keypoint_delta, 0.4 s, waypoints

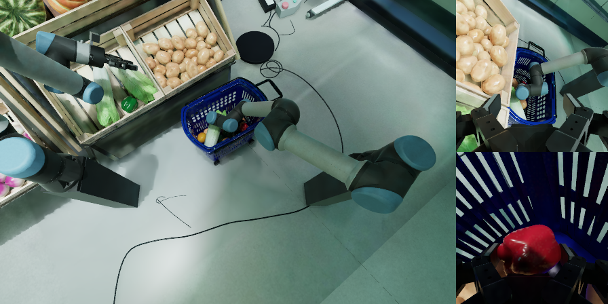R 111 1383 646, 70 71 9, -11 23 -97, 74. L -384 769 639, 81 57 16, 51 -54 -67, 81. Camera 1475, 0 94 33, 100 0 0

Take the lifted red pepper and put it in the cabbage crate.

R476349489495510461504492539 L500500500498502503502498497
